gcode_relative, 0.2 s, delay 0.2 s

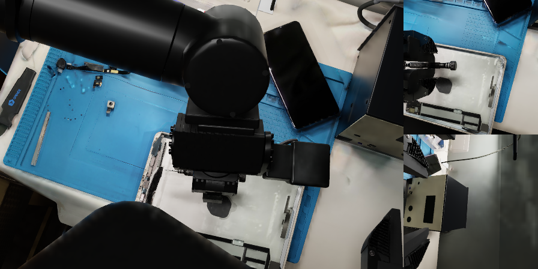R 268 -226 211, 95 14 -27, 15 -99 2, 82. L 246 28 45, 0 0 -100, -97 -23 0, 11. Camera 154 16 838, 17 6 -98, 31 -95 0

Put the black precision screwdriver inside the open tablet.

T2 G91 G1 X-0.7 Y-1.8 Z-2.2 A0.0 B0.0 C-1.0 S4.8
